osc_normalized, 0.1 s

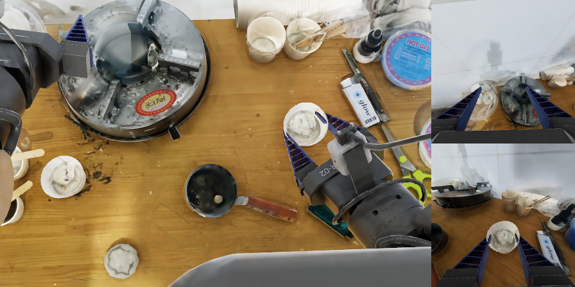R 336 -115 37, 80 48 -37, 51 -86 -1, 54. L 440 214 222, 80 -14 -58, -18 -98 -1, 103. Camera 148 19 880, 19 -1 -98, -5 -100 0

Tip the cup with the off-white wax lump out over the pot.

[-0.001, 0.001, -0.019, 0.000, 0.000, 0.000, 0.09, 0.000, 0.000, 0.000, 0.000, 0.000, 0.000, -1.00]
